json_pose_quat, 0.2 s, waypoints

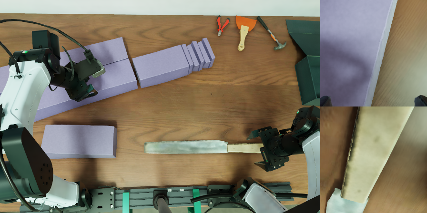R 144 -311 81, 4 27 -96, -97 -23 -10, 78. L 360 232 129, 20 -33 -92, -86 -51 -1, 55. Camera 64 30 785, 32 -4 -95, -3 -100 4
{"right": {"position": [0.144, -0.311, 0.081], "rotation": [0.119, -0.783, 0.607, 0.067], "gripper": 0.078}, "left": {"position": [0.360, 0.232, 0.129], "rotation": [0.093, 0.852, -0.486, 0.173], "gripper": 0.055}}

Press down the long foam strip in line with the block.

{"right": {"position": [0.148, -0.312, 0.089], "rotation": [0.142, -0.739, 0.650, 0.105], "gripper": 0.077}, "left": {"position": [0.377, 0.231, 0.126], "rotation": [0.078, 0.825, -0.542, 0.143], "gripper": 0.054}}
